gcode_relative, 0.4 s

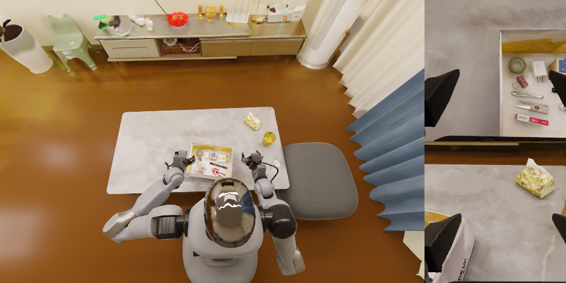R 421 -208 238, 89 8 -46, 8 -100 -2, 92. L 421 200 228, 69 -12 -71, -17 -99 0, 92. Camera -32 38 1398, 42 -1 -91, -4 -100 -1

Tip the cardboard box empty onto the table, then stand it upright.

T1 G91 G1 X9.7 Y32.4 Z-8.9 A0.2 B14.7 C-3.0 S82.8
T2 G91 G1 X27.8 Y-7.4 Z-8.5 A1.6 B10.1 C0.2 S83.0
